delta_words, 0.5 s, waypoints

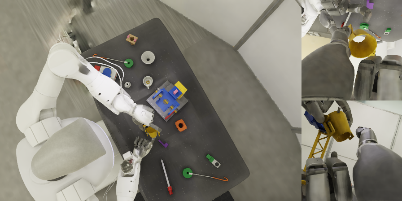R -5 1150 -21, 25 -78 58, -27 -63 -73, 61, tips -55 -62 199, -52 -133 198, -23 -77 97, -4 -81 91, 15 -88 82. L -2 1105 30, 31 87 -39, 94 -34 -2, 67, tips -52 61 200, -52 142 199, -21 75 100, -1 76 94, 18 83 84. Camera 1322, 0 99 16, 100 0 0

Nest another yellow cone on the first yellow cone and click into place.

R left 3 down 8 near 5 tipaway 0 open 2t500500500i500500500 L right 0 close 43i500500500
